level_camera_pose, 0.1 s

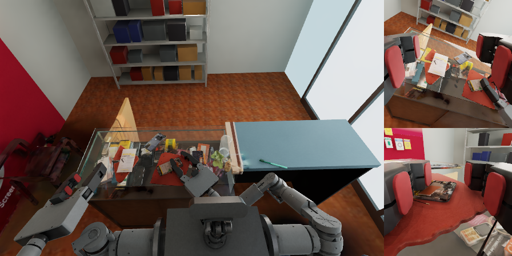R -112 1027 634, -65 1 76, 76 0 65, 68. L -454 711 371, -2 38 92, 95 -28 14, 106. Camera 1041, -1 76 65, 100 2 0
R472757409435501576576500565068 L386678343498538592595472514106

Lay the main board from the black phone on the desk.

R472757409435501576576500565021
